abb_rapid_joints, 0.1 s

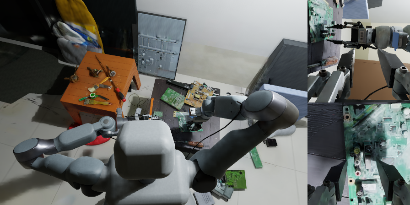R joints -89 -57 23 122 63 -4 -31, 327 -282 22, 2 15 -99, 100 0 2, 41. L joints 6 -23 49 -131 -154 15 -3, 319 -78 174, 17 -97 -17, 3 -17 98, 31. Camera -111 -11 1100, 50 -3 -86, -4 -100 1
T_ROB_R: MoveAbsJ [-89.3,-56.8,23.4,121.9,63.0,-3.9,-30.7], vmax, fine, tool0;
T_ROB_R: g_MoveTo 41.0;
T_ROB_L: MoveAbsJ [6.2,-23.3,49.2,-130.8,-153.8,15.4,-2.7], vmax, fine, tool0;
T_ROB_L: g_MoveTo 31.4;

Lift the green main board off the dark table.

T_ROB_R: MoveAbsJ [-90.0,-56.5,23.6,121.9,62.7,-4.1,-29.6], vmax, fine, tool0;
T_ROB_R: g_MoveTo 0.0;
T_ROB_L: g_MoveTo 30.1;
